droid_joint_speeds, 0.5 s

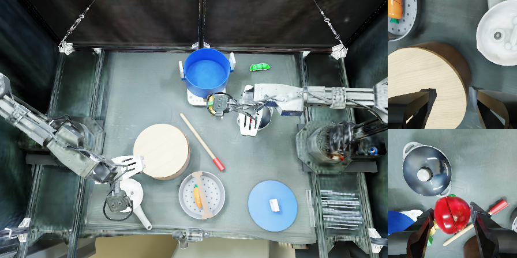R joints -8 -5 18 -3 79 2, 53 -161 163, 5 -5 -100, -99 14 -6, 51. L joints -33 -18 35 14 62 35, -112 203 151, 7 -26 -96, -25 93 -27, 38. Camera -211 12 924, 29 1 -96, 2 -100 0

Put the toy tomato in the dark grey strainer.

[0.35, 0.20, -0.21, -0.04, 0.04, 0.23, 0.83, 0.00, 0.00, 0.00, 0.00, 0.00, 0.00, 0.39]
